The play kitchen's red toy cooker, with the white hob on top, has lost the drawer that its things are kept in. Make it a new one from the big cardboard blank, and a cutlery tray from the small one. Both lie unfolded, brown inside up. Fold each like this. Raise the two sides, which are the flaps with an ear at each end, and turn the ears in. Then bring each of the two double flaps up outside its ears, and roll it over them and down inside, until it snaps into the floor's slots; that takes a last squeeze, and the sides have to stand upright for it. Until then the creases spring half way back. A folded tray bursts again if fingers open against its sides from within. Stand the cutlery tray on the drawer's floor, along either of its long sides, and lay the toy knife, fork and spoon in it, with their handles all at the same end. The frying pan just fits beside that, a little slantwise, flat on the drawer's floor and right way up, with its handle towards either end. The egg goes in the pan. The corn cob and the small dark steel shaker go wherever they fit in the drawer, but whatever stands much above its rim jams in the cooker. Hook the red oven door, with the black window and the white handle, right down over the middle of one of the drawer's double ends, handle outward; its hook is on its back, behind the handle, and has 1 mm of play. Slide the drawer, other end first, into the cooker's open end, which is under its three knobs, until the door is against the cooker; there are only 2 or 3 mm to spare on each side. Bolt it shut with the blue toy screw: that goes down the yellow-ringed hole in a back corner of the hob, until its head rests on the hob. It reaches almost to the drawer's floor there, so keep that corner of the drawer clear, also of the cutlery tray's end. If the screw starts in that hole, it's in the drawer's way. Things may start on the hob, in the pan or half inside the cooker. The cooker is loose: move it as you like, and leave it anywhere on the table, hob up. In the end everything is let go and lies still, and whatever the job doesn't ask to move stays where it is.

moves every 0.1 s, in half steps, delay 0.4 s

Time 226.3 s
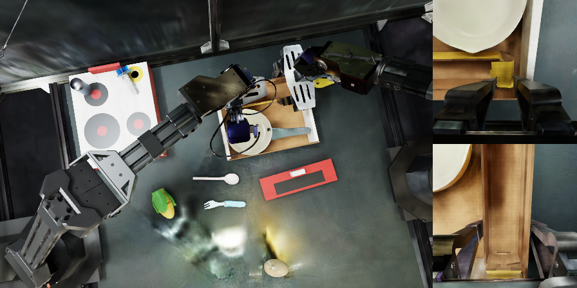C586 R541691299481598497479499598050 L509685294499600508598499519020

R511520506 L499524494
R511520506 L500524492
R511520506 L499522494
R511520506 L498522491
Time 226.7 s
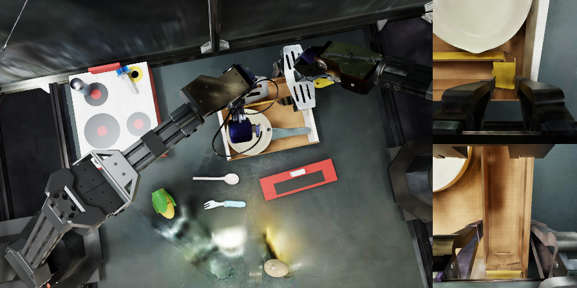C586 R541691299481598497479499598050 L510686294499600508598499519023

R511520506 L498524491
R511520506 L498522491
R511520506 L498522491
R511520506 L498522491
R511520506 L498522491
R511520506 L498522491498500502491
R511520506 L498522491498500502491
R511520506 L499522494498500502493
R511520506 L501522494
R511520506 L500524492
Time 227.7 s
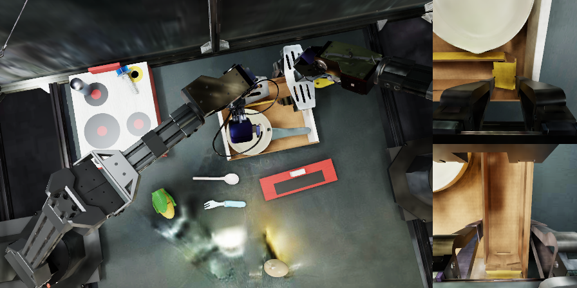C586 R541691299481598497479499598050 L510686294500600508598499519024

R511520506 L500524492
R511520506 L509522483494502501500
R511520506 L518522479492504498500
R511520506 L525522474490504498500
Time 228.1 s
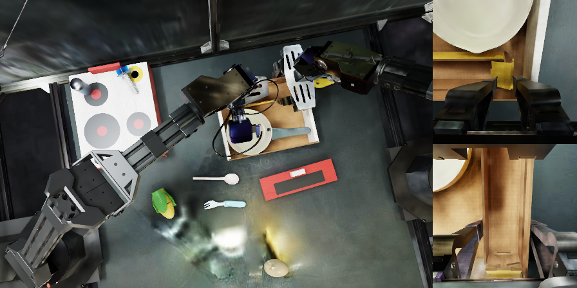C586 R541691299481598497479499598050 L510685294499600508598499519018

R511520506 L523520474492504498500
R511520506 L524524470492504498500
R511520506 L525524466492506498500
R511520506 L528524463492506498500
R511520506 L528522463492506498500
